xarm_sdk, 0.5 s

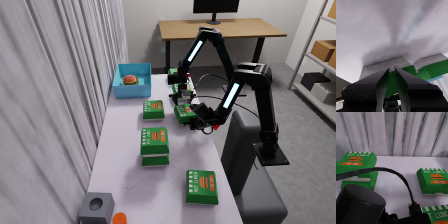R 317 -175 34, 2 58 -82, -99 -11 -10, 60. L 294 -3 37, 38 -59 -71, 93 23 30, 10. Camera 473 818 794, -5 -78 -62, -100 7 0
right.set_servo_cartesian([316.5, -174.6, 33.8, -173.0, 34.8, -79.4])
right.set_gripper_position(614)
left.set_servo_cartesian([293.9, -3.3, 37.3, 156.8, 39.5, 88.6])
left.set_gripper_position(100)

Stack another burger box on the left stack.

right.set_servo_cartesian([309.1, -128.8, 46.0, -172.4, 44.3, -78.0])
right.set_gripper_position(607)
left.set_servo_cartesian([295.9, -29.7, 51.5, 156.0, 42.4, 86.0])
left.set_gripper_position(101)
